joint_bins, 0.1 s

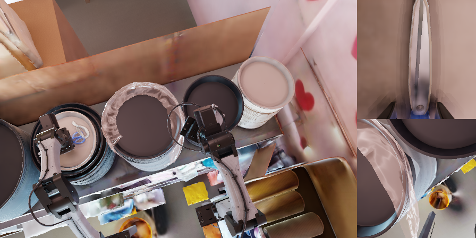R joints 3 82 97 -83 -4 47, 293 -222 543, 37 9 -92, -61 -72 -32, 98. L joints 7 134 104 -52 -3 -90, 477 315 263, 14 6 -99, 98 12 14, 32. Camera 95 -90 1545, 26 -8 -96, -29 -96 0

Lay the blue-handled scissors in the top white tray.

128 128 128 128 128 128 255 128 118 126 119 128 128 84
